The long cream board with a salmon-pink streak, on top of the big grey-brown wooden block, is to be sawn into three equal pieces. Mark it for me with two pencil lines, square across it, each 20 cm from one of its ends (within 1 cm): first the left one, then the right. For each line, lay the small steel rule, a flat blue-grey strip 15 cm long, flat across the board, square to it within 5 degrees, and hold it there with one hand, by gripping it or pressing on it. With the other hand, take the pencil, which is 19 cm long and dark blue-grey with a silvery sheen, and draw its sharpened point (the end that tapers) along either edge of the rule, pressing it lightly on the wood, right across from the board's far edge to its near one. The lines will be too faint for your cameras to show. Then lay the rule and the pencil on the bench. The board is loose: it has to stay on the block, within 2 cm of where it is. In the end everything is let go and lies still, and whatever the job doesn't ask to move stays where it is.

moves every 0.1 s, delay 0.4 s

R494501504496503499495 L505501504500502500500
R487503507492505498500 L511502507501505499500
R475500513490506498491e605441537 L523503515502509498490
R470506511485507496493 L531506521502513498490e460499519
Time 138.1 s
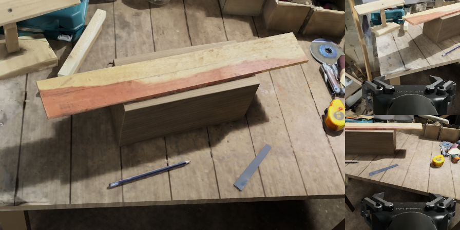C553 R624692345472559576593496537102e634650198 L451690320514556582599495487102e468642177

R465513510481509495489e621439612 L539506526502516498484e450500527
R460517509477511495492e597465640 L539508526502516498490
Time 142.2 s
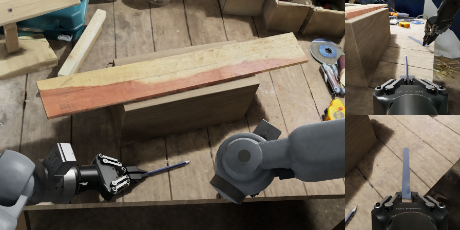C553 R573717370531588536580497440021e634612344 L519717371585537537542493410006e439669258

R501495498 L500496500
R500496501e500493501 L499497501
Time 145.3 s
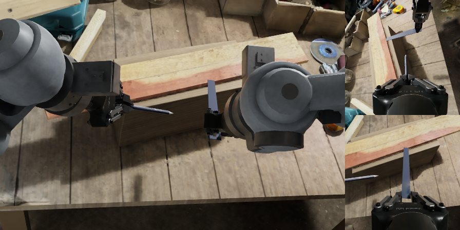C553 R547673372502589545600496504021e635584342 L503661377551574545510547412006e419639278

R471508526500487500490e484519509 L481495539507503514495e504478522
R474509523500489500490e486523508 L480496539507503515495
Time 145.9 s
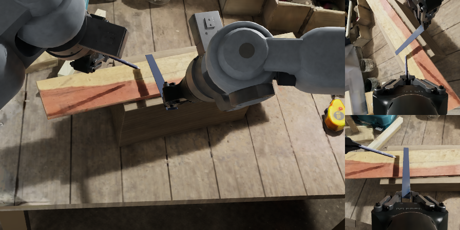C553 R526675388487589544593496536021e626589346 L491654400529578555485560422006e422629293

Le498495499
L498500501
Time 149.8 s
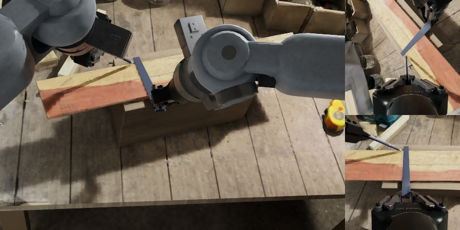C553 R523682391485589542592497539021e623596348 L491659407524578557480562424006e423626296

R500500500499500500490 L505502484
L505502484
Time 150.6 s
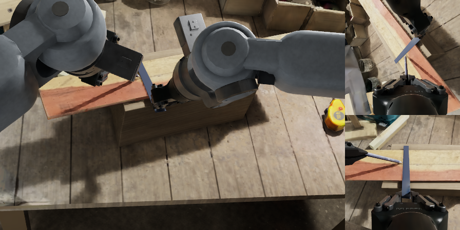C553 R523682391486590541592497539021e623596348 L495659397525578557480562424006e420626292

L502502490
L502503490
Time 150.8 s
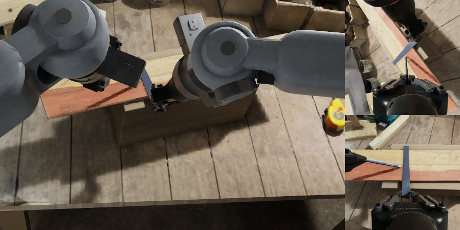C553 R523682391486590541592497539021e623596348 L496659394525578557480562424006e419625291

R500500500499500499490 L502503489
L501502491
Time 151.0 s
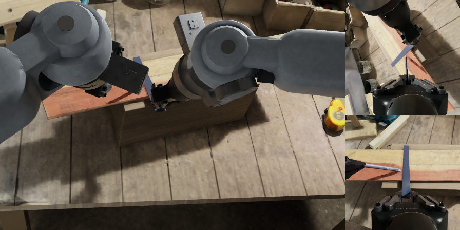C553 R523682391486590540592497539021e623596348 L497659391525578557480562424006e419625290

L501502492
L501503493
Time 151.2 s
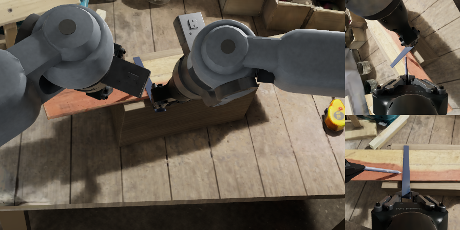C553 R523682391486590540592497539021e623596348 L498659390525578557480562424006e419625290

L501503492
L501503491
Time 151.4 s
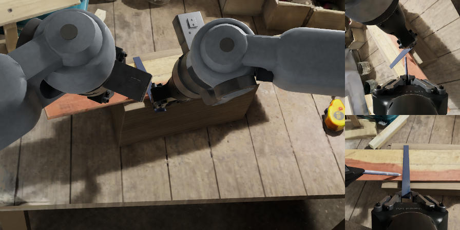C553 R523682391486591540592497539021e622596348 L498659389525578557480562424006e418625289

L501503493
L500502495
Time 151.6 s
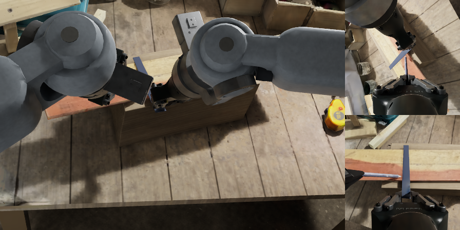C553 R523682391487591540592497539021e622596348 L499659388525578557480562424006e418625289

L499503497
L499503497
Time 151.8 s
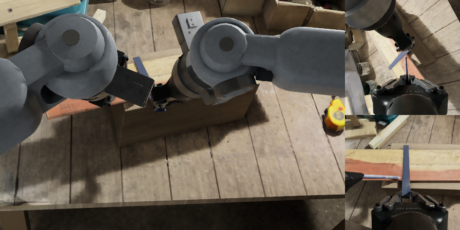C553 R523682391487591540592497539021e622596348 L499659387525578557480562424006e418625289

L498495503
L498495503
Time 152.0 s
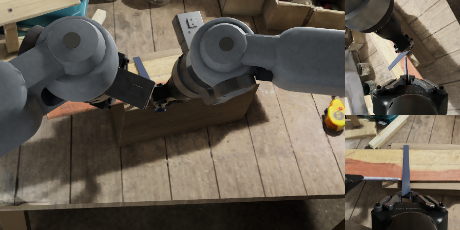C553 R523682391487591539592497539021e622596348 L499659386525578557480562424006e418625288

L498495503
L498496503
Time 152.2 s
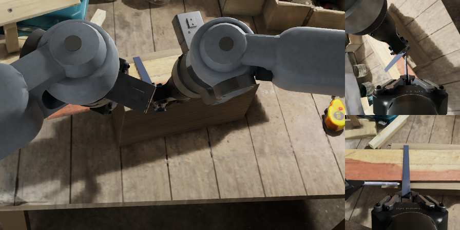C553 R523682391487591539592497539021e622596348 L500662384525580555479560423006e418625288

L499497502
L500498501
L500498501
hold
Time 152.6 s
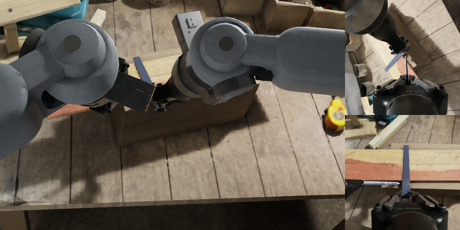C553 R523682391487591539592497539021e622596348 L499661385525579555479560423006e418625288

hold
hold
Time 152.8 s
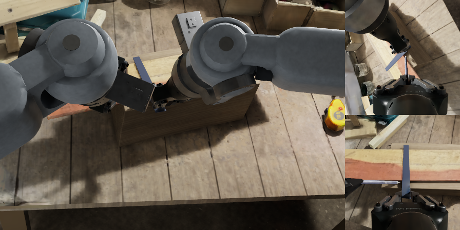C553 R523682391487591539592497539021e622596348 L499661385525579556479561423006e418625288

hold
R500493500 L498492500
R500486500 L497485500
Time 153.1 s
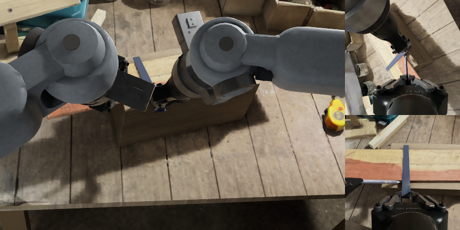C553 R523682391487591539592497539021e622596348 L499660385525579556479561423006e418625288

R513480507500500501490 L509482514500501499495
R528479514 L522484527500502499495
R542487520500501500490 L533492537499503499495
R546494520 L536499541498503499495
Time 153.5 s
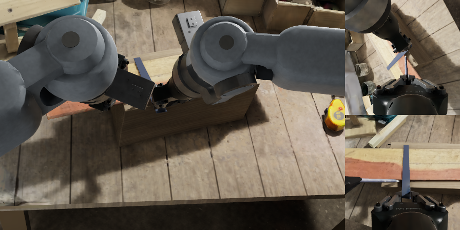C553 R524681390487591539592496539021e623595348 L499658385525579556480561423006e418624289

R550498522499501500490 L537503542498503499495
R551498522 L535502543499503499495
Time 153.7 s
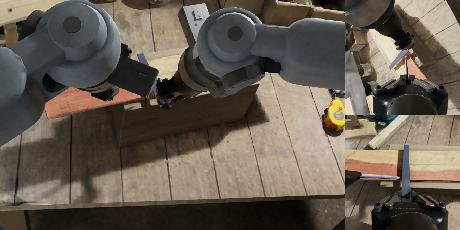C553 R527678392487592538592497539021e626593347 L502654389526579556479561424006e420624293

R552497523499501500490 L536502544499503499495
R552498522 L536502544498503499495e539490533
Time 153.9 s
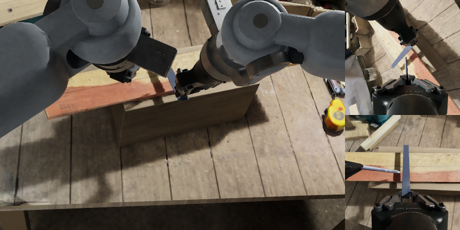C553 R534676395487592538592497539021e631592345 L507652395528578556478562424006e424624300

R548499522 L534504541498502499495e538489529
R548499522500501499490 L530505540499502500495
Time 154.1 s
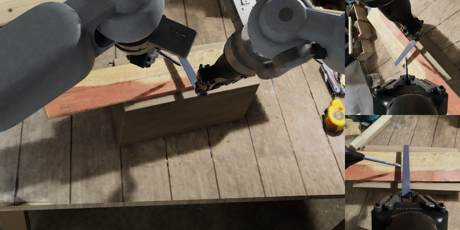C553 R546676400488592536592497540021e640592341 L517653405530579554476561425006e434624310

R532505515e497465492 L518511525
R518508510502502498490 L506515513
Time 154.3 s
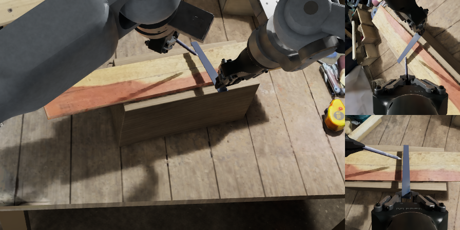C553 R554676403488593535592497540021e645593338 L523652412532578553474561425006e440624316

R504506503 L500512504
L502507499
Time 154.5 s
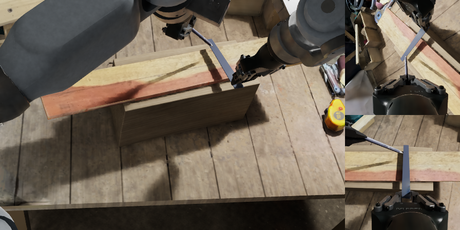C553 R565677407486593534592499540021e649582334 L533653423535578551473561426006e449622323

R499499501 L501502499
R499499501 L501502499
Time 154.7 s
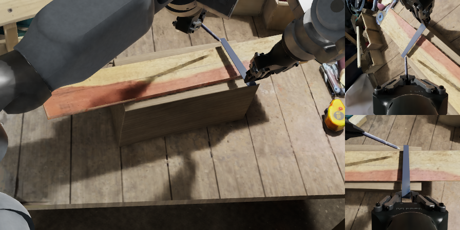C553 R571678410488593535592498539021e648576333 L536654428535578551472561426006e454621326

R499499501 L501502499
Re498496500 L501502499
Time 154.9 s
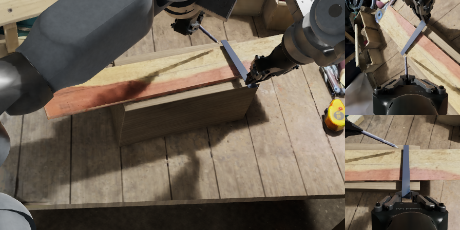C553 R572679411489593535592497538021e648576333 L536656428535579551472560425006e454622326

Re497496500 L501502499
hold
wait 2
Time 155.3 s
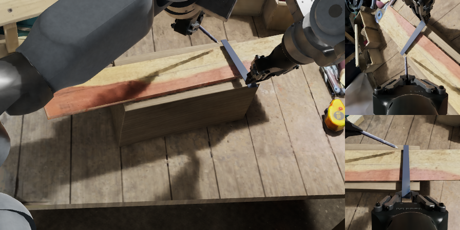C553 R572679411488593535592497538021e648576333 L536656428535579551472560425006e454622326

hold
hold
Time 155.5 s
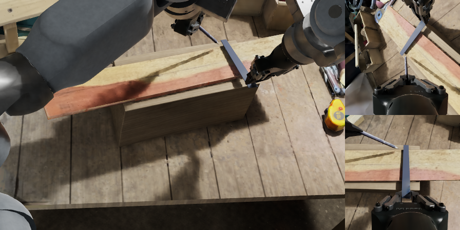C553 R572679411488593535592497538021e648576333 L536656428535579551472560425006e454622326

hold
hold
R499503500 L501503500
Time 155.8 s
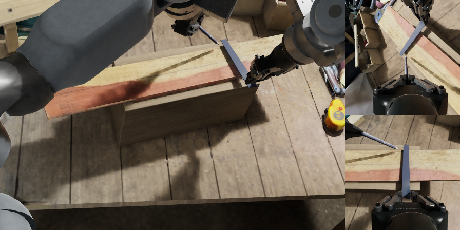C553 R572679411488593535592497538021e648575333 L536657428535579551472560425006e454622326

R499506500499499500490 L502505500
R500506500e491488502 L501505500
R502506501e488484501 L500504501
R503504502 L500504501
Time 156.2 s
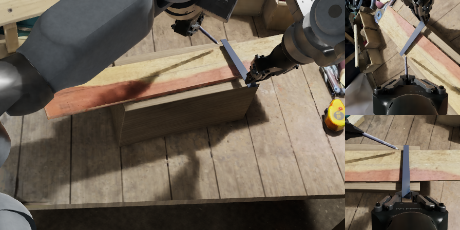C553 R571679411488593536592497538021e648575333 L536657428535579551472560425006e454622326

R503505501 L501505500
R502503501 L502503501
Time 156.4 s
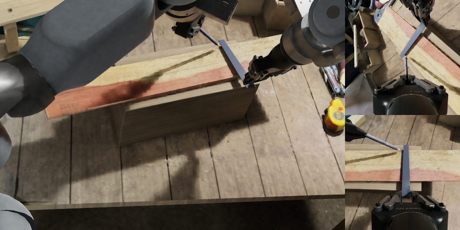C553 R571680411488593535592497539021e647575333 L536658428535579551472560425006e455622326

R502503500e488485500 L503502502
R501502500e488484500 L502502501
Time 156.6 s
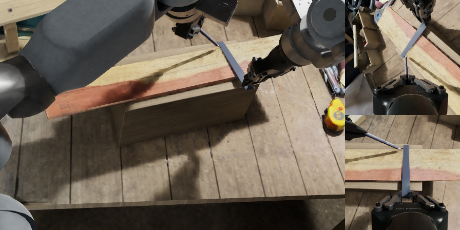C553 R571681411487593535592498539021e645572333 L537658428535579551472560425006e455623326

R503501500
hold
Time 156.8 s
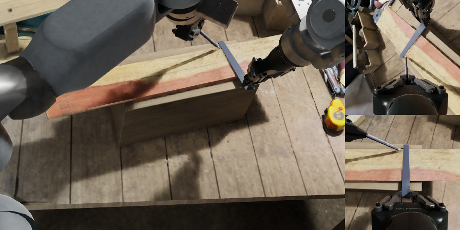C553 R571682411488593535592498539021e644572334 L537659428535579551472560425006e455623326

hold
hold
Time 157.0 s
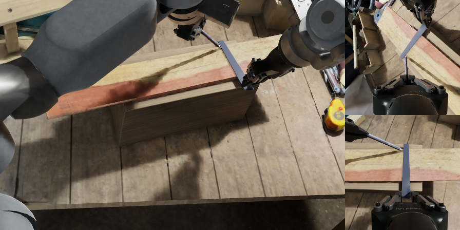C553 R571682411487593535592498539021e642569334 L538659429535579551472561426006e456623326

hold
hold
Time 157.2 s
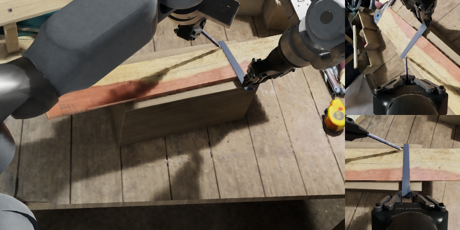C553 R571682411488593535592497539021e641568334 L538659429535579551472561426006e456623326

L500501501
R501500500499500499490
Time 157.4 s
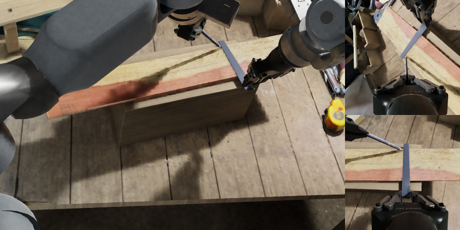C553 R571682411488593535592497539021e641568334 L538659429535579551472561425006e456623326

Re489488501 L502501496
Re487486500 L504501491
L506501486
L506501484
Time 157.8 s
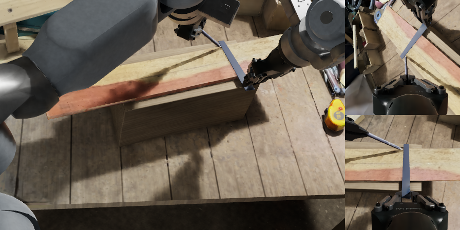C553 R571682411488593535592497539021e641567334 L538659429535579551472560425006e456623326

R500500500499500500490 L506501483
Re484485500 L505501483
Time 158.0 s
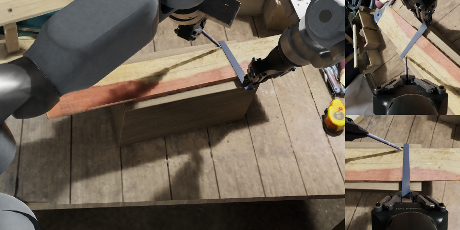C553 R571682411488593534592497539021e639566334 L538659428534579551473561425006e456623326

Re482483500 L506502483
R500500500499499499490 L506502484
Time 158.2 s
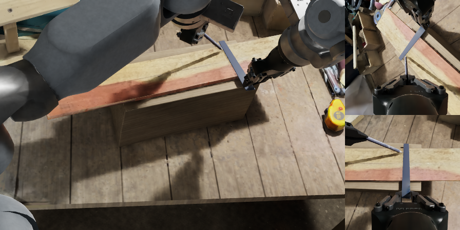C553 R571682411489593534592497539021e639565334 L539659426534579551473561425006e455624326

L506501484
L505502483
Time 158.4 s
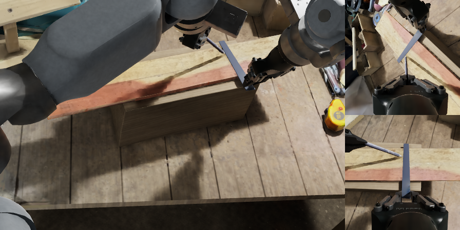C553 R571682411488593534592497539021e638564334 L540659423534579551473561425006e454624325

Re486489500 L505502483
R499500500499500499490e484488500 L505501483
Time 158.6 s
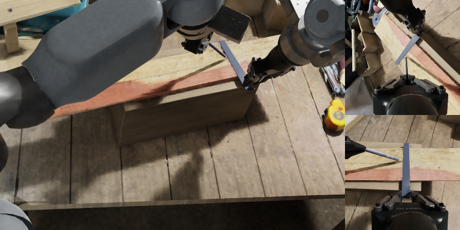C553 R571682411489594533592497539021e635561333 L541659420534579551473561425006e454625325

L504502488
L503502490
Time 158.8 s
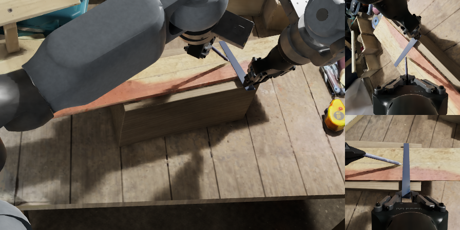C553 R571682411489594533592497540021e634561334 L542659418534579551473561425006e453625324

L503502490
Re489491499 L504502489
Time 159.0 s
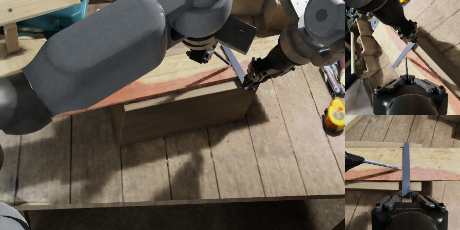C553 R571682411489594532592497540021e633560334 L543660415534578552473561425006e453625324

Re487490499 L503502491
L502502492
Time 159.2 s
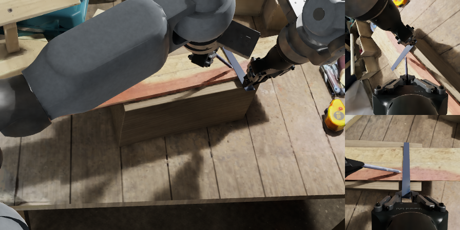C553 R571682411490594532592496540021e631559334 L544659413534578551473561425006e452626324

L502502491
R500500500499501500490 L502502491
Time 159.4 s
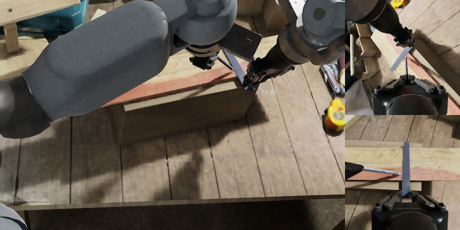C553 R571682411490594532592497540021e631559334 L544660412534578552473561425006e452626323

L502502491
L502502493
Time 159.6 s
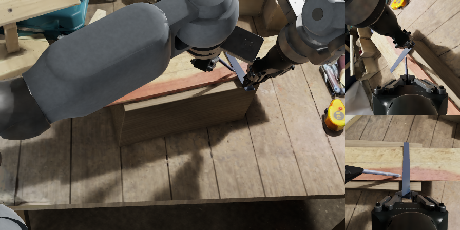C553 R571682411490594532592496540021e629557333 L545659411534578552473561426006e452626323

Re493494499 L501502495
Re493495499 L500498500
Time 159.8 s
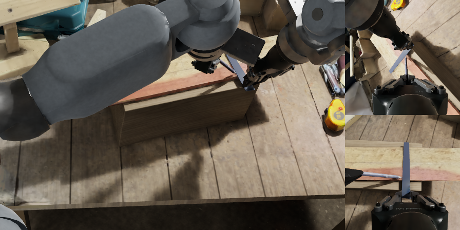C553 R571682411490594532592496540021e629557333 L545659410535578552473561426006e452626323

L500496501
L500496501
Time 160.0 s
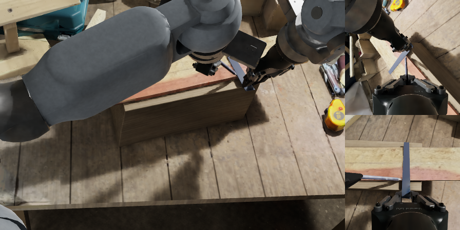C553 R571682411490594531592497539021e628556333 L546660408534579551472560425006e452626323

L500496501
L500497501
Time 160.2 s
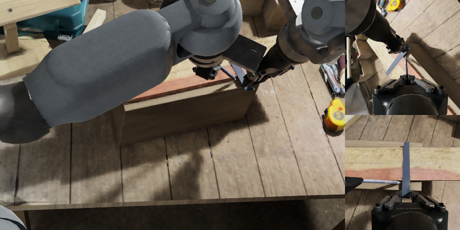C553 R571682411490594531592497539021e627556333 L546661407534579550472560425006e452626323

hold
hold
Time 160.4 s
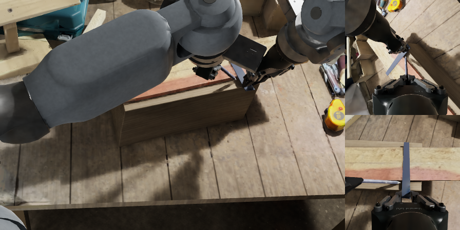C553 R571682411490594531592497539021e627555333 L546661407534579550472560425006e452626323

hold
hold
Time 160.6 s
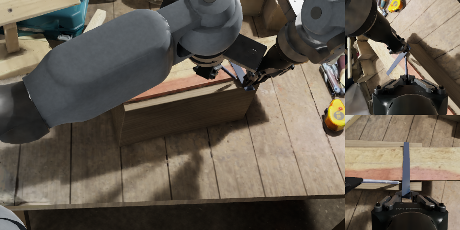C553 R571682411490595531592497539021e627555333 L546661407535579550472560425006e452626323

hold
R501494500 L500493500
R501488500 L500485500
R500482491500504500490 L494489489497498493495
R501480481500508501490 L489499477493496487495
R501485470500512501490 L484512471491495486495
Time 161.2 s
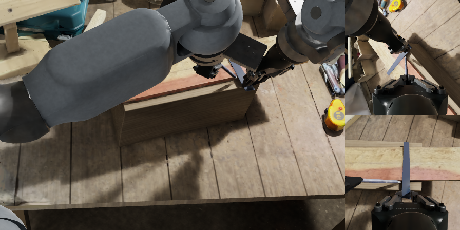C553 R571682411490595531592497539021e626555333 L546660407535579551472560425006e452626323

R503492464500515500490 L488514469492496485495
R502497459499514499490e569553499 L487518468491495484495
